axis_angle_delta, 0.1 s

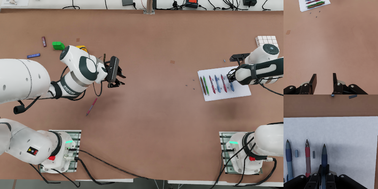R 396 -524 34, 0 1 -100, 11 -99 -1, 10. L 339 159 163, 0 -59 -81, -98 14 -11, 36. Camera -38 56 1038, 32 0 -95, 0 -100 0

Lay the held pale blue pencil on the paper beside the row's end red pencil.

right position: 0.5 -0.3 -1.1; rotation: -0.03 0.03 1.00 1.5; gripper: 0.0
left position: -0.4 -0.3 0.3; rotation: 0.05 -0.39 -0.92 2.7; gripper: 3.6
